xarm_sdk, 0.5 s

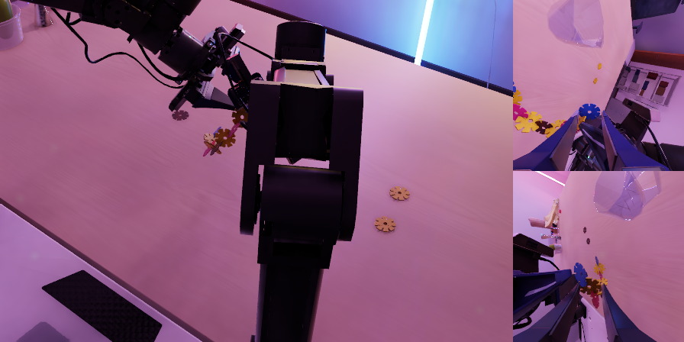R 322 -12 160, 33 71 -62, -4 -65 -76, 32. L 342 2 172, 36 -70 -62, 38 -50 78, 31. Camera -268 -476 707, 60 45 -66, 60 -80 0
right.set_servo_cartesian([322.0, -12.4, 160.4, -129.4, -10.9, -16.4])
right.set_gripper_position(305)
left.set_servo_cartesian([341.8, 2.5, 172.1, 128.6, 4.9, 31.2])
left.set_gripper_position(303)

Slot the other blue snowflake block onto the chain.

right.set_servo_cartesian([332.5, -11.3, 172.5, -127.3, -13.1, -18.0])
right.set_gripper_position(3)
left.set_servo_cartesian([331.0, 1.0, 162.1, 130.8, 7.2, 30.0])
left.set_gripper_position(0)
